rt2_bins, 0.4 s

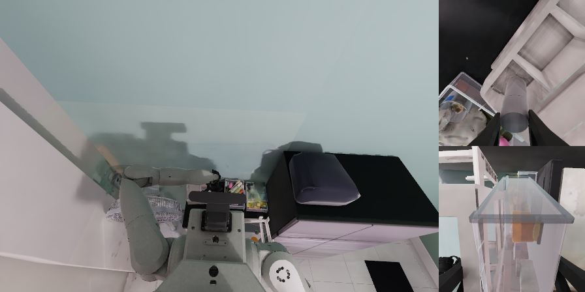R 75 -234 71, 98 -21 2, 1 -5 -100, 71. L 449 34 152, 0 0 -100, 72 70 1, 26. Camera -62 -3 1315, 62 1 -78, 5 -100 2

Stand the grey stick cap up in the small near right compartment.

0 128 128 128 128 128 128 170 128 128 121 128 128 128 222
